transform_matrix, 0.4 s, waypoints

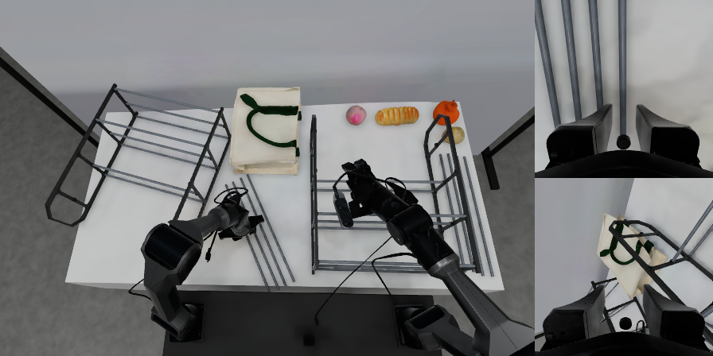R 336 -130 329, 72 35 -60, -53 -27 -80, 41. L 258 167 38, -1 0 -100, -41 91 0, 25. Camera 18 7 1084, 38 8 -92, 2 -100 -8
right matrix: 0.447 -0.531 0.720 0.336 -0.894 -0.275 0.353 -0.130 0.010 -0.802 -0.598 0.329; gripper: 0.041
left matrix: -0.912 -0.411 -0.006 0.258 -0.411 0.912 0.002 0.167 0.005 0.004 -1.000 0.038; gripper: 0.025

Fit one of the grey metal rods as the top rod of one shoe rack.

right gripper: 0.040
left matrix: -0.911 -0.412 -0.008 0.257 -0.412 0.911 0.001 0.168 0.007 0.004 -1.000 0.009
